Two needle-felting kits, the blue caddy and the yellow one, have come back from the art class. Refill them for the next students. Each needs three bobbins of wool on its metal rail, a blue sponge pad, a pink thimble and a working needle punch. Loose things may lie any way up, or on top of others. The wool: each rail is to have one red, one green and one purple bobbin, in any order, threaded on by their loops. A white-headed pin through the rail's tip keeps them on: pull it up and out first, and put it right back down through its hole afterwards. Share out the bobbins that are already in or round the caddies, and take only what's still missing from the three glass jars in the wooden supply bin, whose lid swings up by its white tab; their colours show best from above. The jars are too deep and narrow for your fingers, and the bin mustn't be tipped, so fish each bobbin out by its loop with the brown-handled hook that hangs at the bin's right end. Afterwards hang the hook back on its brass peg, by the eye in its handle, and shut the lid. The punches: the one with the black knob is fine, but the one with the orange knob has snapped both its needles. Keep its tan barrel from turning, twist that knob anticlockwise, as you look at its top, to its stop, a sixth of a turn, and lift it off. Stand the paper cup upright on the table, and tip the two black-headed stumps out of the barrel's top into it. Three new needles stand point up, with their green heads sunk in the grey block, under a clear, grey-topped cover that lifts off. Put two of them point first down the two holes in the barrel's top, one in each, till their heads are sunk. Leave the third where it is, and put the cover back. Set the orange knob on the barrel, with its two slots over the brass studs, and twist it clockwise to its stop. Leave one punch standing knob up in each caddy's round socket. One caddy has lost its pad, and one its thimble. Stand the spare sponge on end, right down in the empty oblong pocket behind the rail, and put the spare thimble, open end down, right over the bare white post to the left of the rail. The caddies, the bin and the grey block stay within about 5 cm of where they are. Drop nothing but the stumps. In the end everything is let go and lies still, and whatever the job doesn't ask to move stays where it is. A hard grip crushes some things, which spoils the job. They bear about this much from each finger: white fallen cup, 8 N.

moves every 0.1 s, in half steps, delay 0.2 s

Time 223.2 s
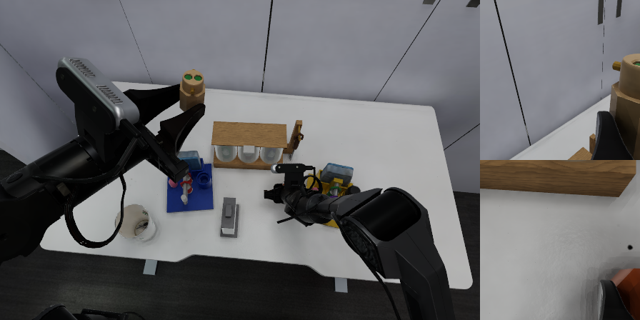C565 R533710325499586551600501500035 L483577306568520571571505430030

R494444499 L515484489504516500490
R487428507504490502490 L515500507503512506490
R482418506506480503490 L518512524501510510490
R480412504508476503490 L519518530501510512490
R476408506511474505490 L506536544497500514490
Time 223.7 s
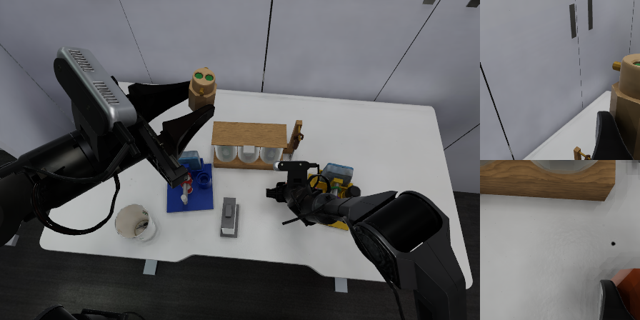C565 R533702323499586550600500502035 L487573304576517563562508422030

R479408508512472505490 L493550557495490514490
R478408506513470507490 L484562568491480517490
R485432507511478505490 L485546554495482512490
R483434508510476503490 L477546554497480512490
R480430506511474505490 L469548559499476512490
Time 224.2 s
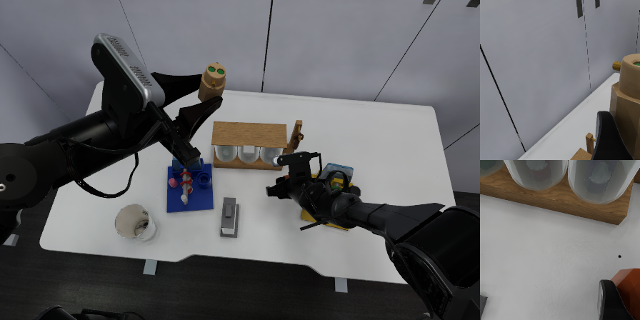C565 R529686322487584553598503520035 L488580312573525564563513423030

R478416506512468505490 L464560568499472514490
R483436508510476503490 L471550553499478512490
R482438506510476503490 L469552553501478514490
R482434504511474505490 L465554557505478516490
R480420502512468505490 L458562568508474517490
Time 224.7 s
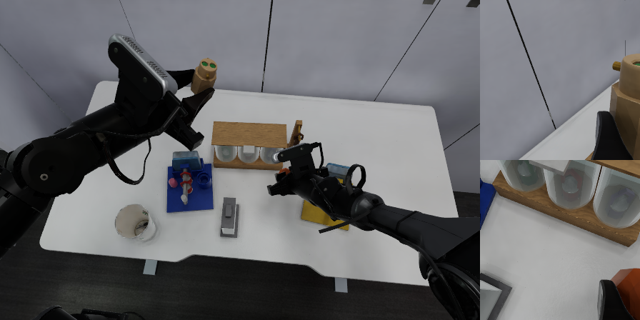C565 R526675322476580554593504536035 L484588322561531572571518432030

R484438505511476505490 L468548551505480512490
R480432504512472505490 L472544547507482511490
R474418504515468507490 L472544549511484513490
R476420506515470507490 L476540544511486511490
R470410507517468509490 L481540538511490511490
